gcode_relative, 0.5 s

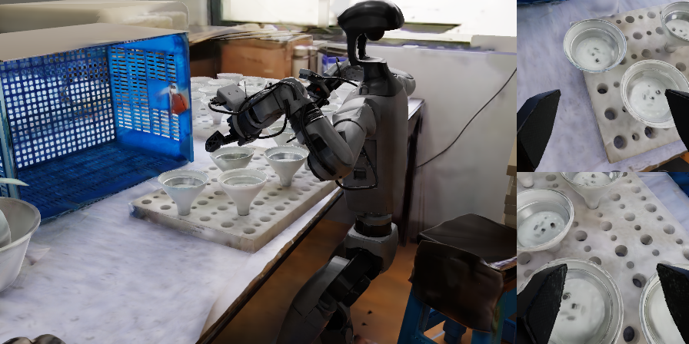R 252 -184 198, 45 69 -57, 85 -53 2, 66. L 232 274 243, 73 -34 -60, -38 -92 5, 82. Camera -302 1205 590, 41 -84 -36, -90 -44 0

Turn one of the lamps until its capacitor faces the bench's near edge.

T1 G91 G1 X-20.8 Y12.4 Z-21.0 A-28.7 B9.0 C30.2 S65.9
